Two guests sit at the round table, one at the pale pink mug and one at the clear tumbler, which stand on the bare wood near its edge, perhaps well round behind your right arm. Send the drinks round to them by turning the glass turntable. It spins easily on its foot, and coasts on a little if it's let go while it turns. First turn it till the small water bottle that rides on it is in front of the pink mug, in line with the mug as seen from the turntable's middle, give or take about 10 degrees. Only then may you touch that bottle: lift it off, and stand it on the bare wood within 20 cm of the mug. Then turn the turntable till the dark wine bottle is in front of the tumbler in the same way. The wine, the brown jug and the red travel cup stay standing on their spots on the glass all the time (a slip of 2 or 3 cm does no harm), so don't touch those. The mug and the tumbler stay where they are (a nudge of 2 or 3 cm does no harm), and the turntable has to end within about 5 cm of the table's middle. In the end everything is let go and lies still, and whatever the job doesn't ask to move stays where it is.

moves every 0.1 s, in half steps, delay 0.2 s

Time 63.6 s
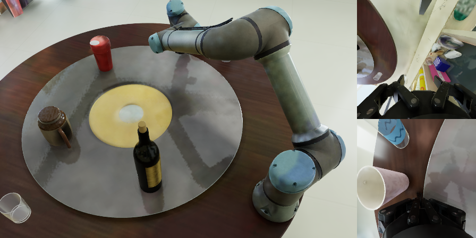C551 R503741554515595527456531416000 L497639220451587497509501400088

R527498478498510499500
R527498478500508500500
R524498480500508500500
R525498478499508502500
R524498480499508502500
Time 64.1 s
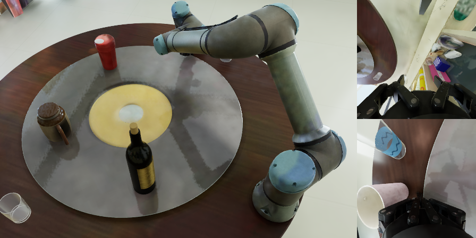C551 R510741550517595526450531420000 L497639220451587497509501400088

R525498478500508500500
R523498477500508500500
R525498476498508499500
R523498477498508501500
R520498478499508502500
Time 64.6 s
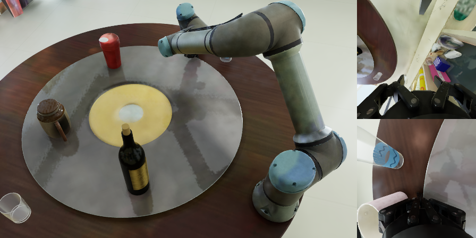C551 R516741546519595525445531423000 L497639220451587497509501400088

R518498480499508502500
R515498483
R512498485500504500500
R510498484
R510498484500504500500
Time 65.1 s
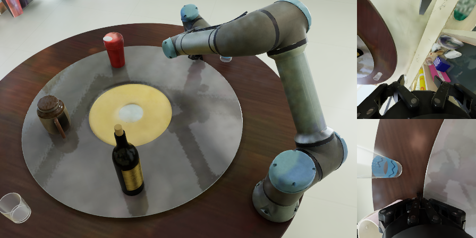C551 R520741543519595524441531425000 L497639220451587497509501400088

R508498486499504502500
R508498486
R507498488499504502500
R505498489
R503498488498504499500
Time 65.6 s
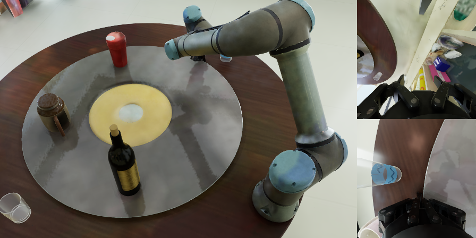C551 R523741540520595524439531427000 L497639220451587497509501400088

R505498489
R503498490
R500498492
R500498492499502502500
R500498492
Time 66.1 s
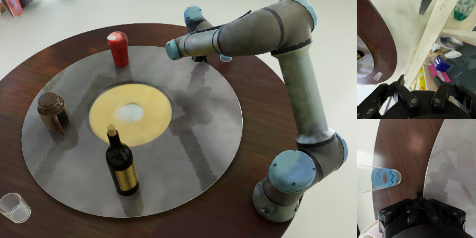C551 R524741539521595523438531428000 L497639220451587497509501400088

R500498492
R500498492
R500498492
R500498492500502500500
R500498492
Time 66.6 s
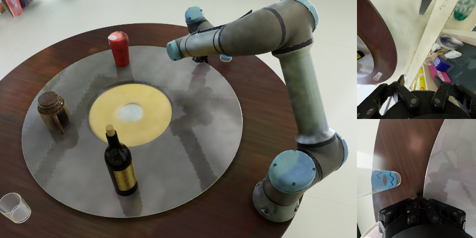C551 R526741538521595523437531429000 L497639220451587497509501400088

R500498492
R500498492
R500498494499502502500
R500498494
R500498494
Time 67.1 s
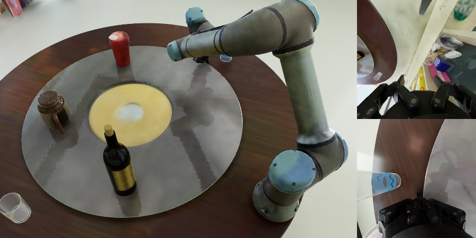C551 R526741537522595523436531430000 L497639220451587497509501400088

R500498494
R497498495
R497498497
R497498497
R497498497
R497498497
R497498497
R497498497
R497498497
R497498497
R497498497
R497498497
R497498497
R497498497
R497498495
R497498495
R500498494
R502498492500502500500
R505498489
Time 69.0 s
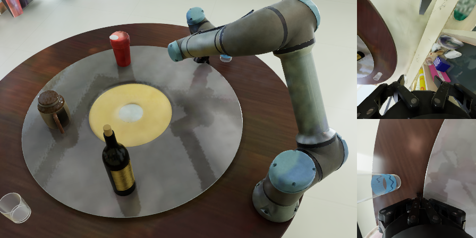C551 R527741536521595523435531430000 L497639220451587497509501400088

R506498487500504500500
R508498486499504502500
R510498484499506502500
R514498477499506502500
R517498474500508500500
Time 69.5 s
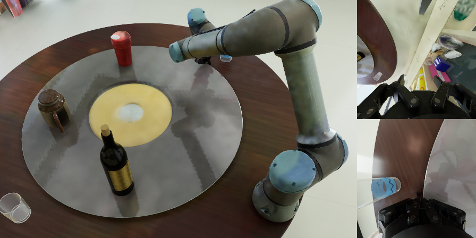C551 R529741534522595522433531432000 L497639220451587497509501400088

R520498472500508500500
R517498474499508502500
R518498472498508501500
R518498472499508502500
R518498472500508500500
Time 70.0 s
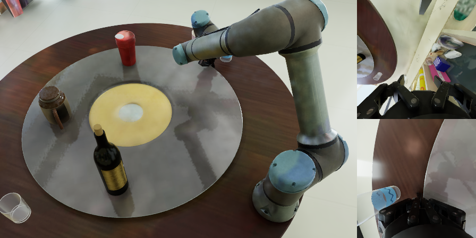C551 R534741529523595521429531437000 L497639220451587497509501400088

R518498472500508500500
R518498472499508502500
R518498470499508502500
R517498469499508502500
R516498471500508500500
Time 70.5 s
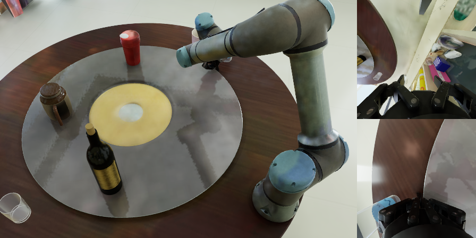C551 R539741523525595519425531442000 L497639220451587497509501400088

R516498471500508500500
R516498471499508502500
R514498471499508502500
R515498469499508502500
R515498469500508500500
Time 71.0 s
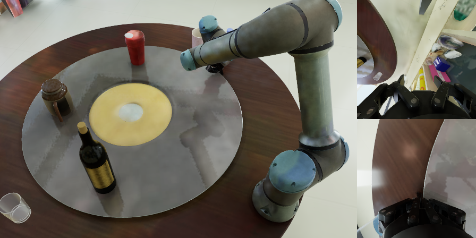C551 R543741517526595517422531446000 L497639220451587497509501400088

R514498471500508500500
R514498471500508500500
R513498468499508502500
R513498468499508502500
R513498468499508502500
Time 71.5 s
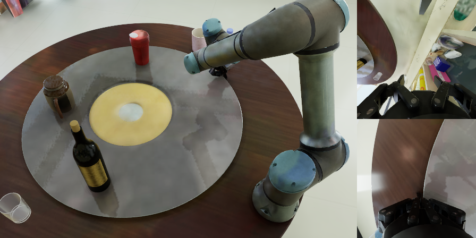C551 R548741510527595515418531452000 L497639220451587497509501400088

R512498470500508500500
R513498468500508500500
R512498470500508500500
R511498468499508502500
R511498468499508502500
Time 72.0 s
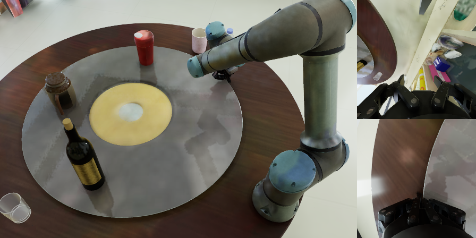C551 R551741504528595514415531457000 L497639220451587497509501400088

R511498466499508502500
R511498468500508500500
R511498468500508500500
R508498469502508501500
R509498467501508502500
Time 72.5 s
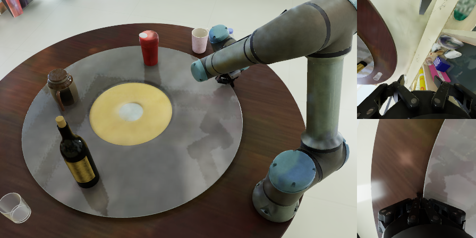C551 R555741497529595512413531463000 L497639220451587497509501400088

R509498467501510502500
R509498467499510502500
R507496467500508500500
R507496467500508500500
R507496467500508500500
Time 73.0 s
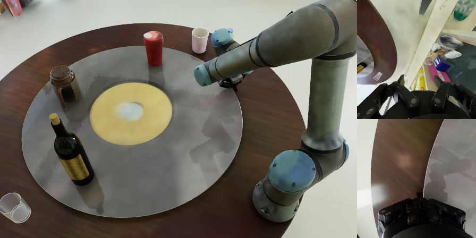C551 R557741491529595510410531469000 L497639220451587497509501400088

R506498469499508502500
R507498467499508502500
R505498466499508502500
R505498466500508500500
R504498468500508500500
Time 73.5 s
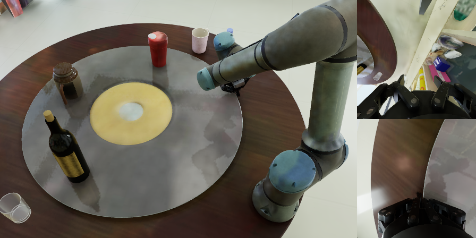C551 R559740483530595508408531474000 L497639220451587497509501400088

R501498480
R501498482501504502500
R501498480501504502500
R503498474501506502500
R500498477500506500500
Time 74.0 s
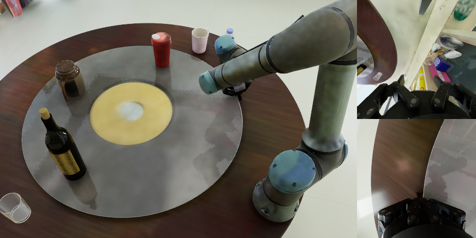C551 R561740478530595507407531479000 L497639220451587497509501400088

R499498479500506500500
R499498481
R498498483499504502500
R498498485
R500498485501504502500
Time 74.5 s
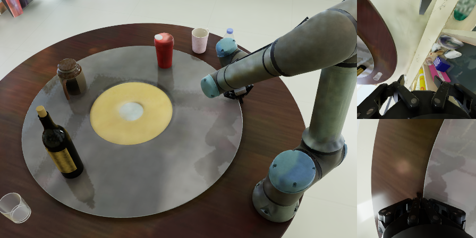C551 R562740474531595505407532482000 L497639220451587497509501400088

R499498487
R499498489501504502500
R498498491
R498498491
R498498493
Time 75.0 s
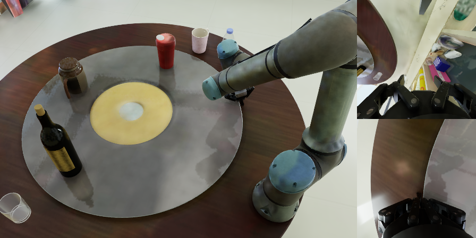C551 R562740471531595505406531485000 L497639220451587497509501400088

R498498493500502500500
R498498493
R498498493
R498498493
R498498493
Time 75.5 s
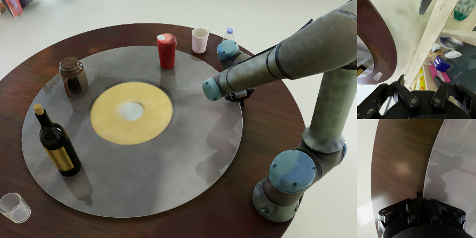C551 R562740470531595504406531486000 L497639220451587497509501400088

R498498493501502502500
R497498495
R497498495
R497498495500502500500
R498498493
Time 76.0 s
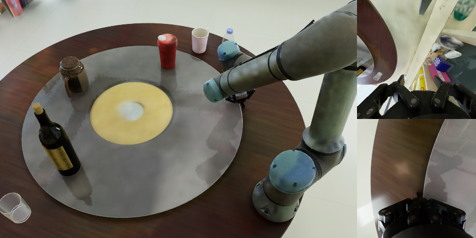C551 R562740468531595504406531486000 L497639220451587497509501400088

R498498493
R497498495
R497498497
R496498499
R496498499
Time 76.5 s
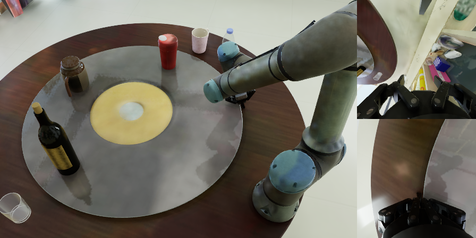C551 R563740467531595504406532487000 L497639220451587497509501400088

R496498499
R496498499
R496498499
R496498499
R496498499
R496498501
R496498501
R496498501
R496498501
R496498501
R502496501
R506496502
R510484503
R512476501
R508466502
R506466502
R503464503
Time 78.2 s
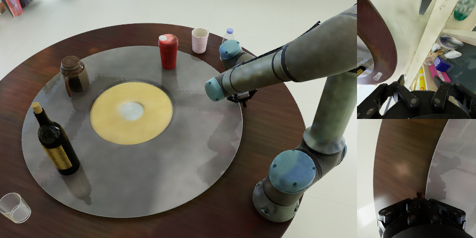C551 R564737467531595504406531487000 L497639220451587497509501400088

R504464501
R501466502
R501466502502502501540
R501466502502502501540
R502464501502502501540
